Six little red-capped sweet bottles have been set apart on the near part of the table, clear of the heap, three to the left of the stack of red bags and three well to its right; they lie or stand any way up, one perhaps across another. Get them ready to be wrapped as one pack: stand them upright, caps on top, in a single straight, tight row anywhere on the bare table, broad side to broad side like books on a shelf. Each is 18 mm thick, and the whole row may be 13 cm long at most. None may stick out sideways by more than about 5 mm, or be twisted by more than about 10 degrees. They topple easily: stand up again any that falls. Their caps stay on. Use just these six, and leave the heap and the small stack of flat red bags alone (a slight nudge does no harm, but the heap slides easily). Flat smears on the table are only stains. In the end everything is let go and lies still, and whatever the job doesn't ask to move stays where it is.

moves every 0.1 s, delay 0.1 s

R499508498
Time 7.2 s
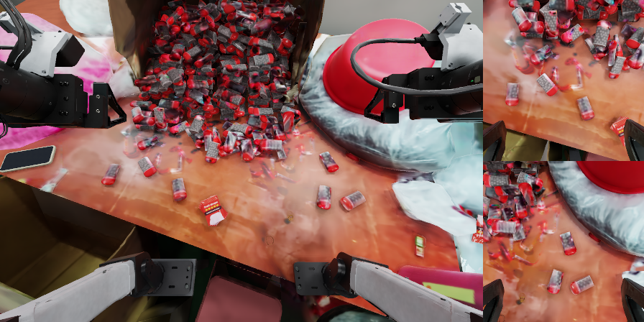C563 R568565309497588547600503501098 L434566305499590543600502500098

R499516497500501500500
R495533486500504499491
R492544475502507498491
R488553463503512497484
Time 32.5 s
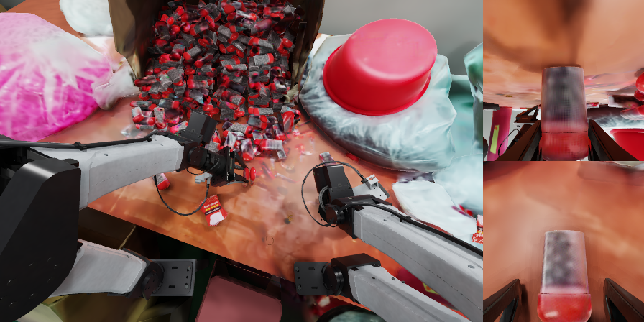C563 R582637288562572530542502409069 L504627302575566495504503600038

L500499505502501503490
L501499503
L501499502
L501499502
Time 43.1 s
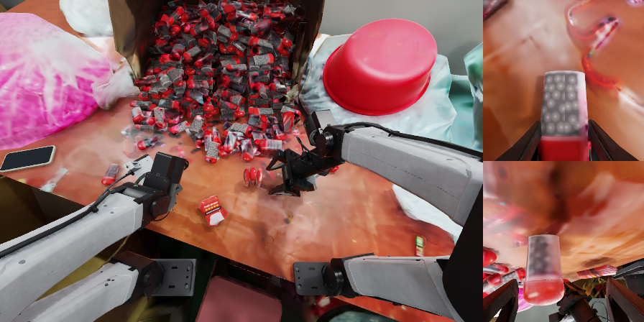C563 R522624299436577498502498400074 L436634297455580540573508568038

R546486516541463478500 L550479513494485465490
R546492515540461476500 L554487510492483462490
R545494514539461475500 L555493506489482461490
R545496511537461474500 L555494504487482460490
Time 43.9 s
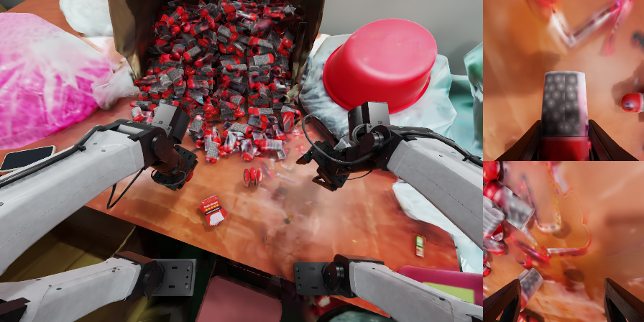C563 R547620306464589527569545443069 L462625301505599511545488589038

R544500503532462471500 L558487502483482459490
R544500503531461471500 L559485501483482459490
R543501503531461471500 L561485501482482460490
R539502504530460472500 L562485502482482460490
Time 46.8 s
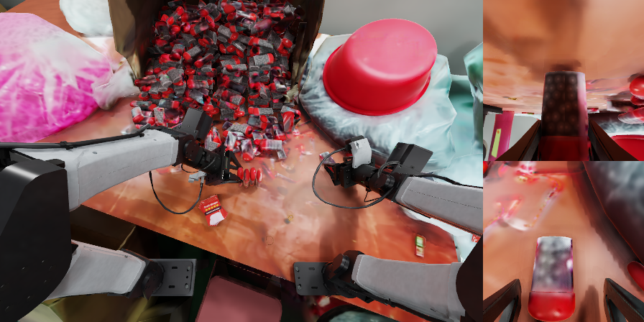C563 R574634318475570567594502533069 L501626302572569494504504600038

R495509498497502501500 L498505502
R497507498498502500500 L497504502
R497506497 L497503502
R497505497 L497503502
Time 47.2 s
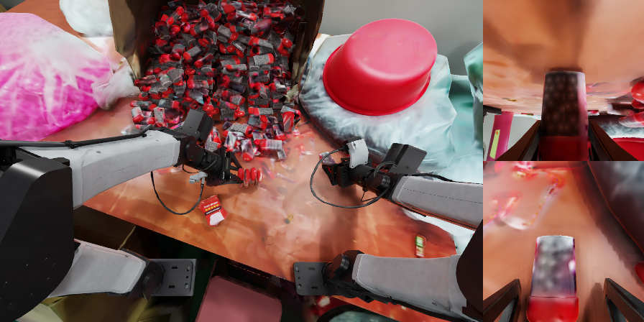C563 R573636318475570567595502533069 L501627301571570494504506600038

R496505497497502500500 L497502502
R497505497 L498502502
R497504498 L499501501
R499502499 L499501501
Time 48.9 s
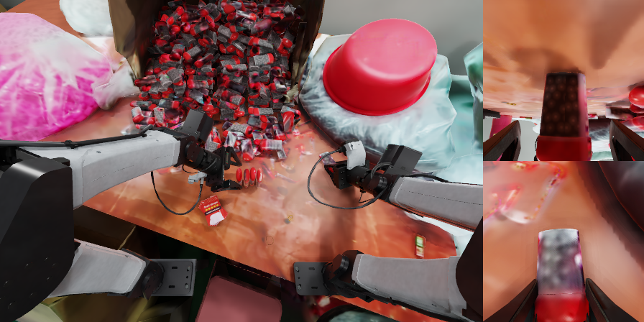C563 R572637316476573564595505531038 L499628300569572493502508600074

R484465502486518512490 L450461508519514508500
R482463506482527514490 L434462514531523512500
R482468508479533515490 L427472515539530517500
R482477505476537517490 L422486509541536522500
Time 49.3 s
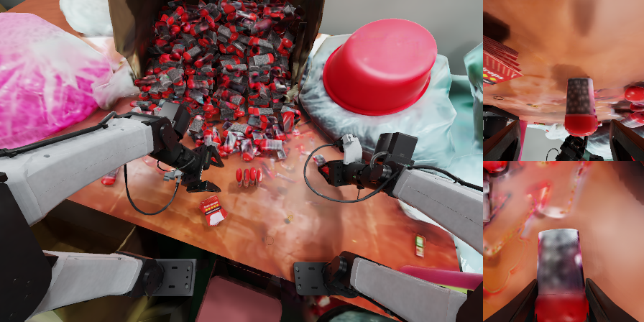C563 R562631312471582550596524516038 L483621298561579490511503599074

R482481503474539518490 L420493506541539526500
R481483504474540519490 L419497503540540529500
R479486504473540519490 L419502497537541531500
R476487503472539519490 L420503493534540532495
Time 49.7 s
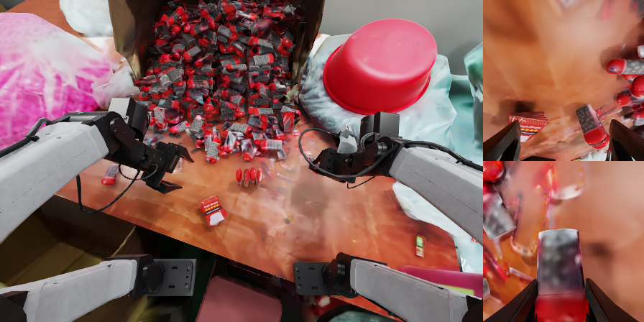C563 R554627309468590531588540475038 L459619299540591508543474587074

R474487502472539520490 L422503494533540532495
R471486503472538521490 L426501494530539532500
R468486502472538522490 L430501493527538531500
R465486501471537522490 L433500493526537530500
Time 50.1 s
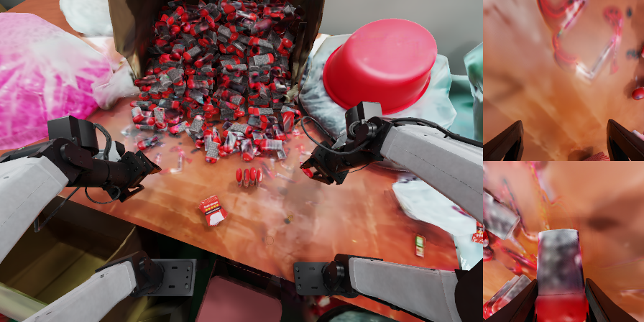C563 R546625307459590514564539433038 L433621297519594530573466559070

R463485500470537523490 L435500493525537529500
R460485499470536523490 L438499495525538528500
R457486499469536524490 L440500498525539527500
R455491498471533522490 L446508502523537525500
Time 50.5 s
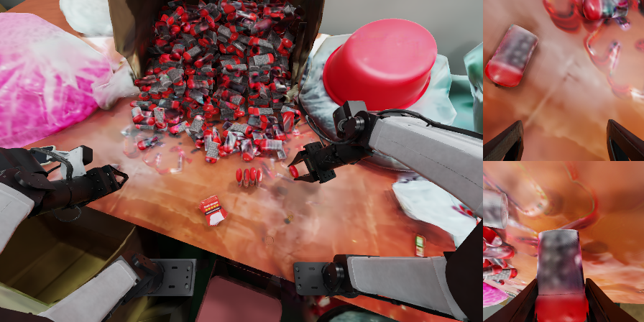C563 R535623305444582504529525407038 L408623294503587550593479531070

R456497497473529520490 L451510506523535523500
R465505493477521515490 L470508511519528518500
R474508492481515510490 L482503514515521514500
R485506495487510505490 L491493514512514510500
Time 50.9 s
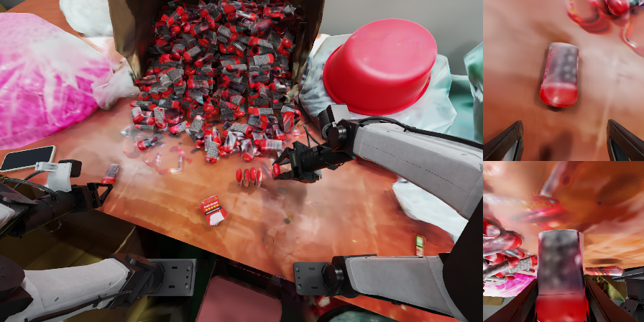C563 R523623304431572505502508400038 L394631294504578562600492503070

R492504496491506502490 L494491508508508506500
R497503497494504501490 L494489506506504505500
R498503498496502501490 L492489505505503505500
R498502498497501501490 L493490504505502504500
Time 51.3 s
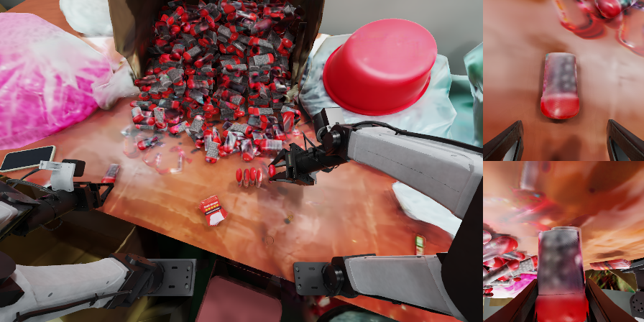C563 R521624304429570504496501400038 L393631296506575565600496496070

R498502498497501500490 L493490503505502504500
R498502498 L493491503504502503500
R499502499 L495492503503501503500
L497494502
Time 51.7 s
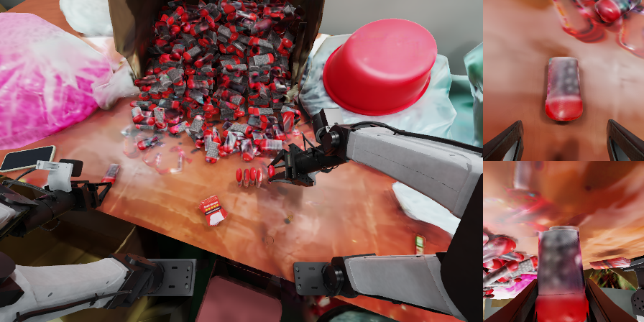C563 R520624303429570503495499400038 L392630297506573568600498494070

L499498500
L499498500
L499498500
hold
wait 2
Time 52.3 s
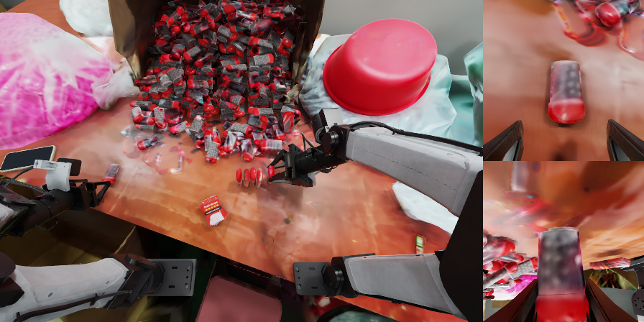C563 R520624303429570503495498400038 L392629297505573569600499493070

hold
hold
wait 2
R499501500 L501504504
R497503500499500501490 L502507508
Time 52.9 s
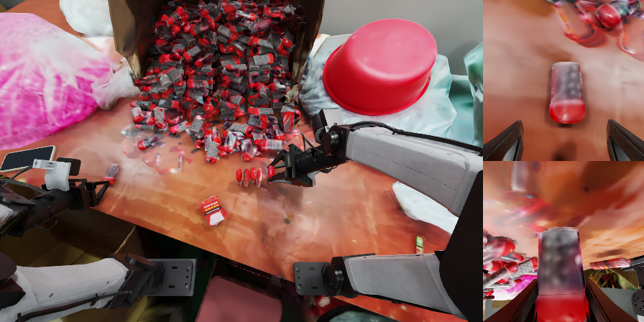C563 R520624303429570503495498400038 L391629297504572569600500493070

R495506499498501501490 L505516513
R493508498496501502490 L510526515497499496500
R493508496496501502490 L515533512495499493500
R494508497496502502490 L517536506493498491500
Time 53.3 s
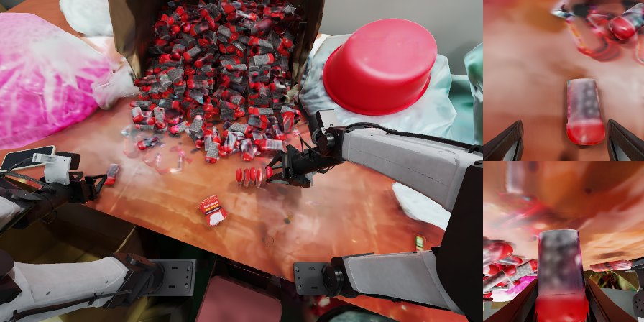C563 R519626303429570502495497400038 L388629303500569572599508493070

R496505497497501502490 L514531501493498492500
R497503498 L513527499494498493500
R498501499 L512522496495499494500
R498500499 L513520495495499494500
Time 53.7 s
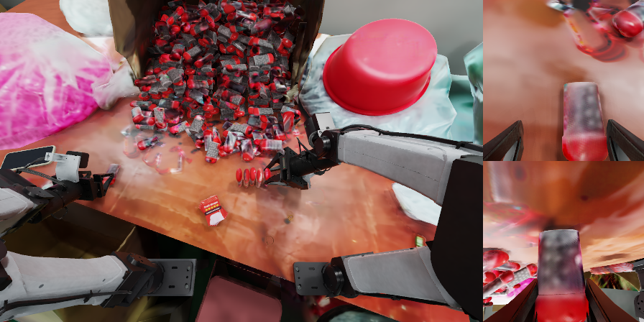C563 R518628303429570501494495400038 L389633305500570572600505494070

L513518495495499494500
L512518495495500494500
L512517496495500494500
L512517496495500495500
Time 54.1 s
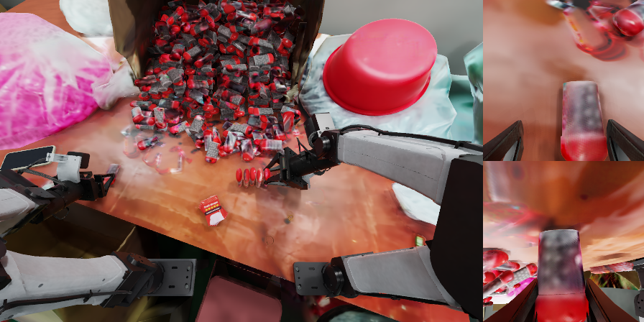C563 R518628303428569501494495400038 L390634305501570571600504494070

L510513496496500496500
L506509497497500497500
L502504498
L502502499
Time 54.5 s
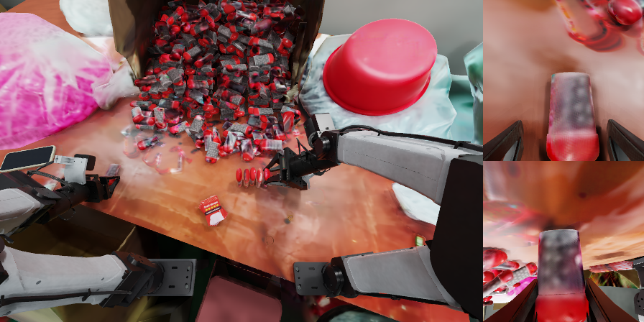C563 R517628302427569500494494400038 L392638304504573569600501494070

hold
hold
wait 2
R500500500500500500537 L500499500500500500460
R500500500500500499537 L500499500500500500460
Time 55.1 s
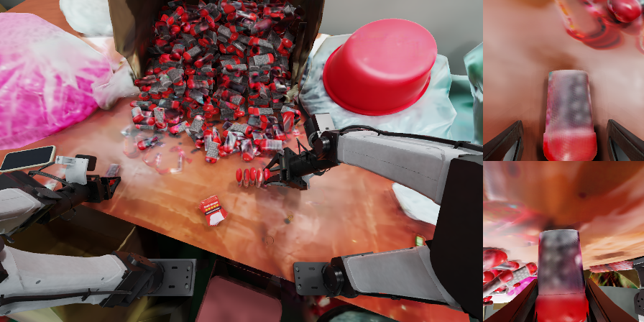C563 R517628302427569500494494400045 L392638304504573568600500494059

R500500500500500500521 L500499501500500500479
L499499501500500501490
L499499501500500501490
L499499500500500501490
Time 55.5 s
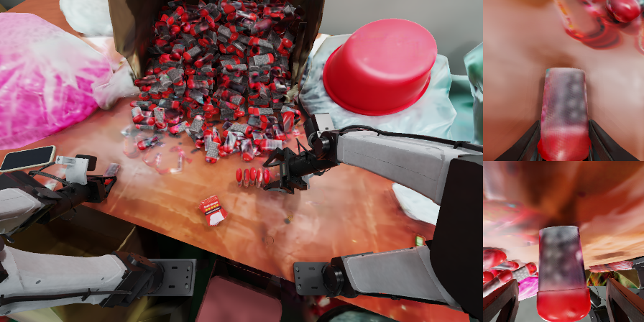C563 R517628302427569500494494400074 L393638304504573568600499494038

R503498501 L502491500499498499490
R504495500 L506482500498497498490
R509487500 L526472500490489492490
R513478502 L540464502483481487490
R521465508506500500500 L550466503478473483490
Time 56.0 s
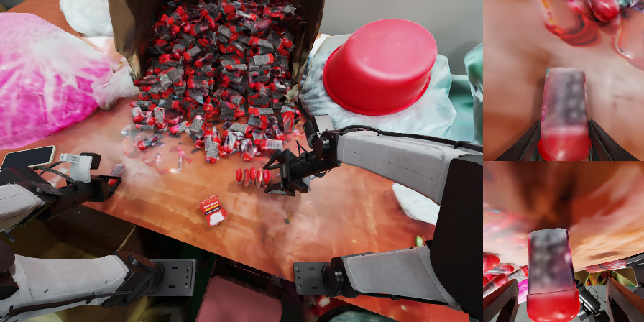C563 R518628299428569496494488401074 L402635302510579560599489498038

R526453515510500501500 L549474503475466481490
R531451516512499501506 L548481503473462480490
R535454515513498501506 L548483503472459480490
R534459513513497500500 L548483505472458480490
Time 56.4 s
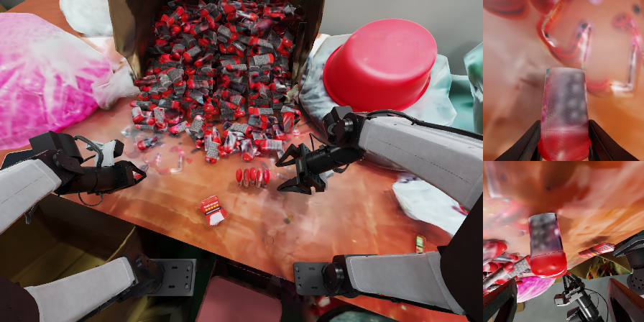C563 R527618299428569495491483402077 L425629301519592534592471526038

R532463511514496500500 L550483507472457479490
R527468511513496499500 L555486507471458478490
R523473509512496499500 L560488506470458477490
R517480508510496498500 L567486507471459475490
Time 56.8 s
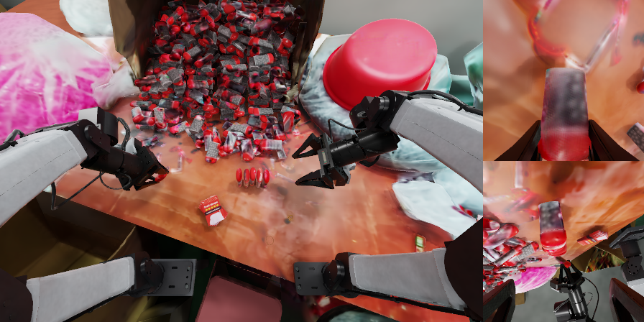C563 R535608300426567497492487401079 L445625300531595510570470565038

R514485507509497498500 L572485507470459473490
R510490507507498498500 L579485506469460472490
R509493506506499498500 L583485505468461471490
R507494506505499497500 L578489505471465474490
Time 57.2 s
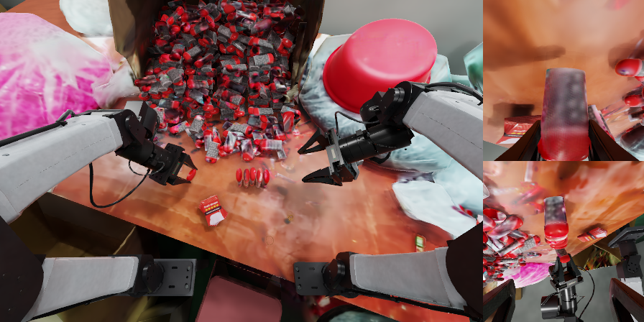C563 R538605301426567499494491401079 L468623300551586496537482591038

R507494505504499498500 L570493502473469477490
R507494505504499498500 L550501496477477484490
R507494506504499498500 L533507491480484489490
R505496505503500498500 L516506494486490494490
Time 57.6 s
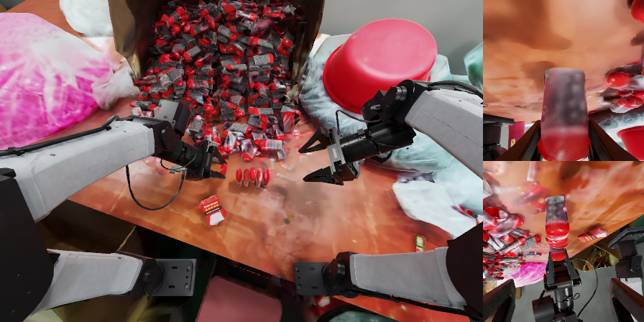C563 R538604301426567500494493400079 L489622303568573497511494599038

R503498502 L507503496491494496490
L503501498495496497490
L503500498497498497490
L502500498497499498490
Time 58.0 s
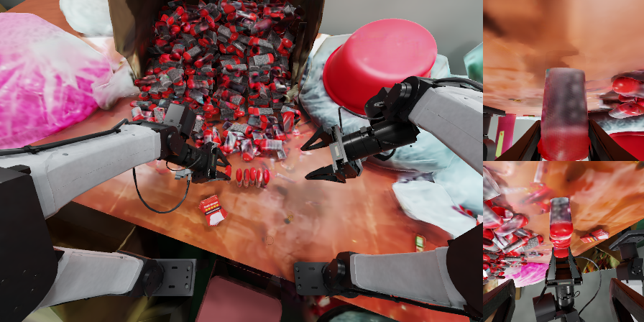C563 R539604302427568501494495400079 L492623302570571496504502600038

L502499498498500498490
L502500499
hold
hold
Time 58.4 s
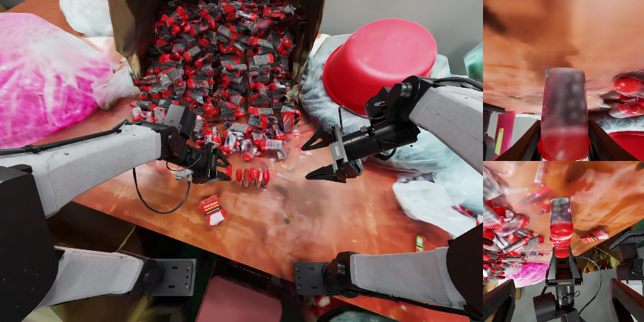C563 R539604302427569501494495400079 L492623302571570495503503600038

hold
hold
hold
L502502501500499500490
L504504501499498500490
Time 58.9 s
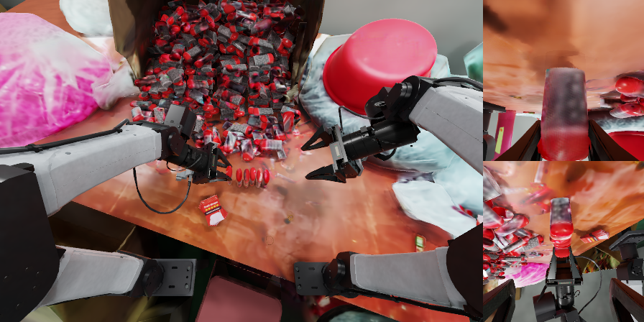C563 R539604302427569501494495400079 L492623302571570495503503600038

L506508500498497500490
L506511499496496500490
L504510499496496500490
L502508499497497500490
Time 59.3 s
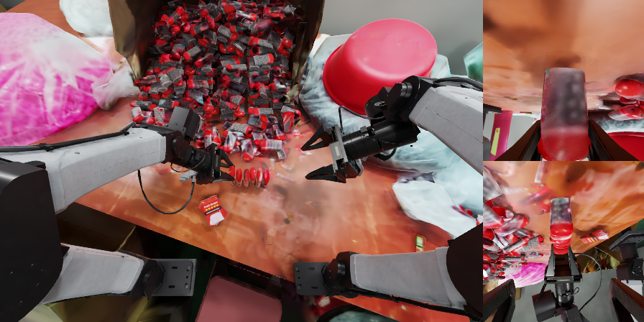C563 R539604302427569501494495400079 L494625303572569496501504600038

L500504499
L500503499
hold
hold
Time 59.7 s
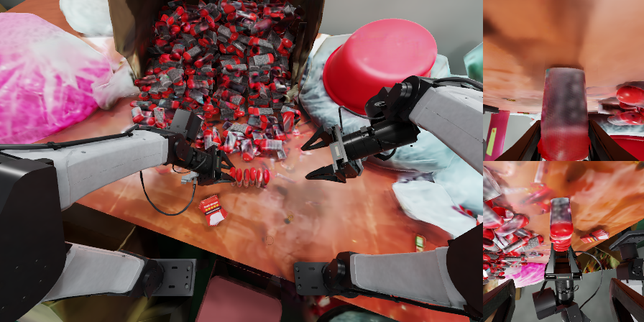C563 R539604302427569501494495400079 L495627302572569496499506600038

hold
L500501500500500501537
L500501500500500501537
L500500500500500501521
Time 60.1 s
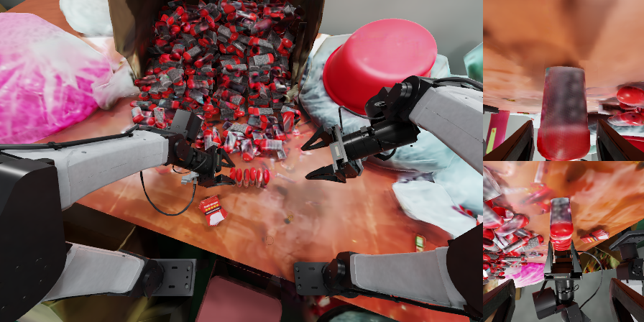C563 R539604302427569501494495400079 L495627302572569496499506600063

hold
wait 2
L494492501
L488483501
L473461505
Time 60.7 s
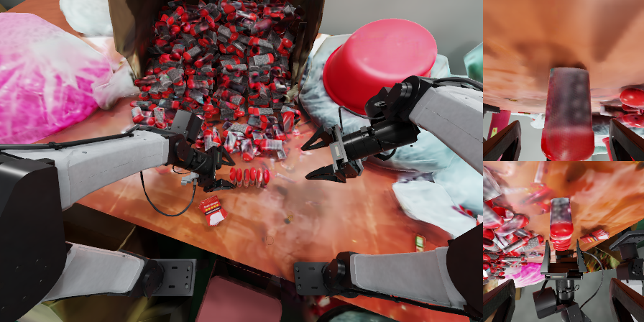C563 R539604302427569501494495400079 L494627300571570493499510599074

L460439514508500498500
L453432520513501496507
L452437520516504496507
L464453515515505497500
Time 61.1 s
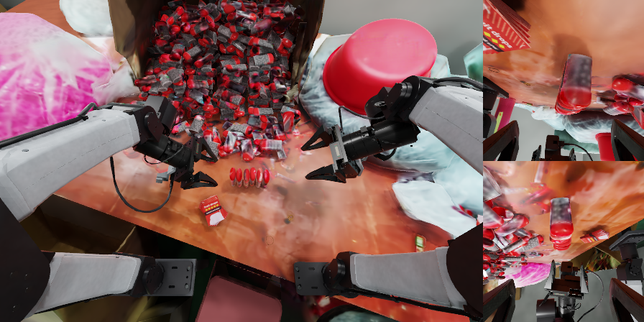C563 R539604302427569501494495400079 L481613300570570490495519598079

L475465513515506497500
L488478509512505498500
L494486508510504498500
L497490507508502498500
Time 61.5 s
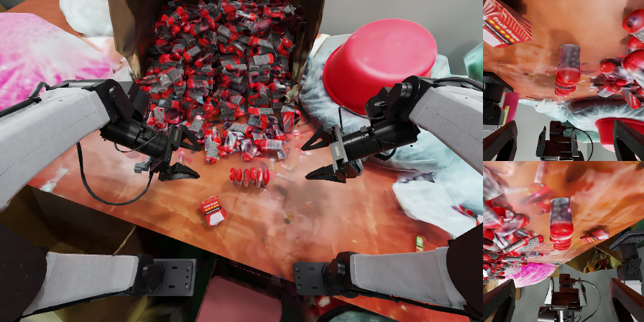C563 R539604302427569501494495400079 L474604302571570493498512599080

L497490506506501498500
L497490506505500498500
L497490506505500499500
L498492505504500499500
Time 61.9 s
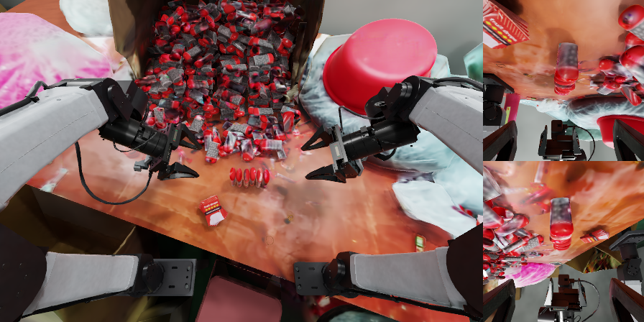C563 R539604302427569501494495400079 L473604302572570494500509600080

L499494502503500499500
L499496501
L499497500
L500497500
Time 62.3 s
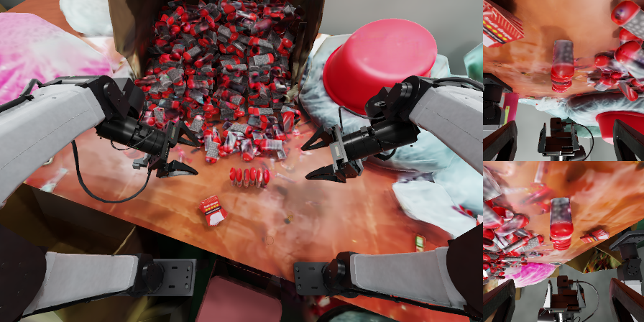C563 R539604302427569501494495400079 L473602303572569495500507600080

L500498500
hold
hold
hold
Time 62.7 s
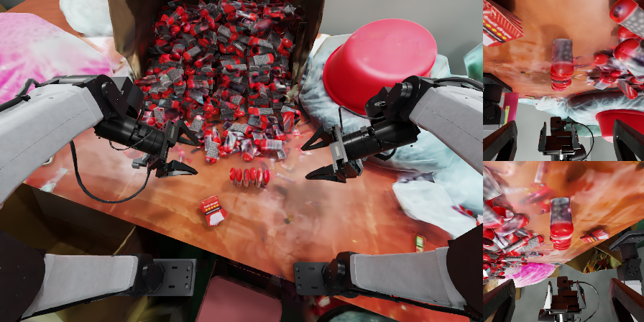C563 R539603302427569501494495400079 L473602303572569496500506600080

hold
hold
hold
hold
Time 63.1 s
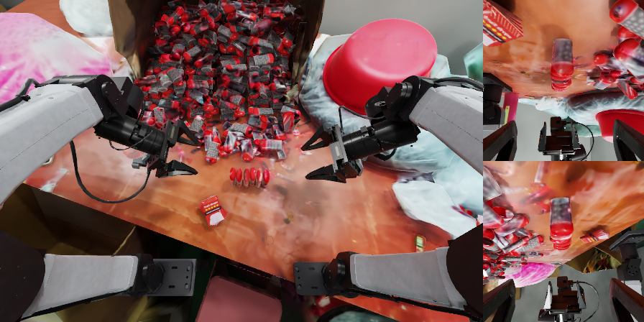C563 R539603302427569501494495400079 L473602303572569496500506600080

hold
hold
hold
hold
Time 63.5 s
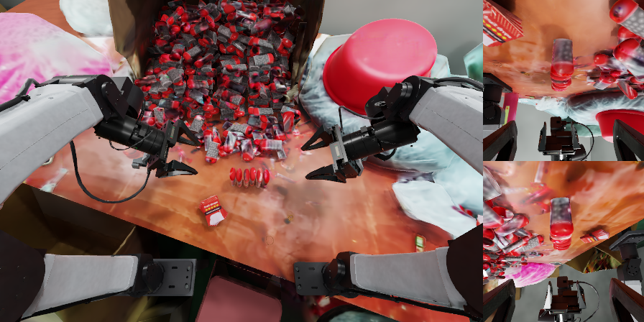C563 R539603302427569501494495400079 L473602303572569496500506600080

hold
hold
hold
hold
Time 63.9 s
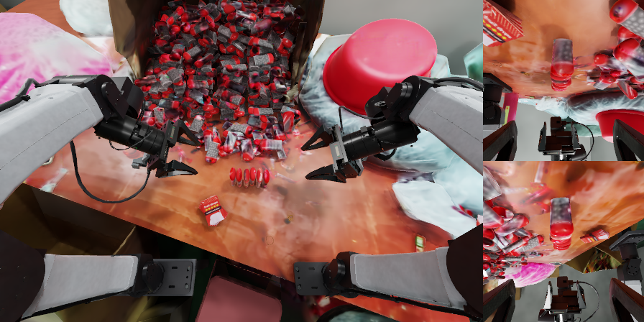C563 R539603302427569501494495400079 L473602303572569496500506600080

done
